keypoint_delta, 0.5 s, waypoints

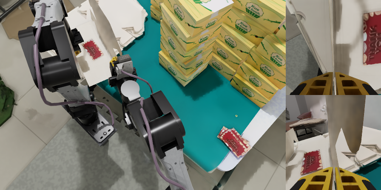R -97 792 474, -35 -1 94, 93 11 35, 1. L -250 785 498, 4 100 0, 89 -3 45, 1. Camera 879, 0 92 39, 100 0 0

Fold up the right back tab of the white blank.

R499508500494503497486497495 L500500501497500497505500501
